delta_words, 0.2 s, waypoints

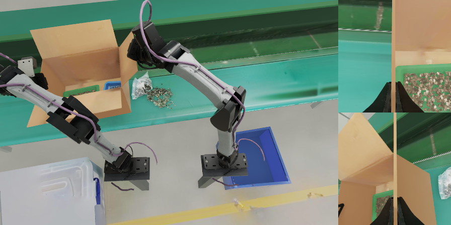R -146 546 555, -58 53 62, 74 67 11, 3. L -538 640 483, -14 73 67, 98 -1 21, 3. Camera 920, -1 89 46, 100 1 0

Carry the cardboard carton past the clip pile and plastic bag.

R right 59 up 34 away 8 tipaway 2 ccw 1 tipright 1 close 3 L right 48 up 23 away 13 tipaway 1 cw 1 tipleft 6 close 3
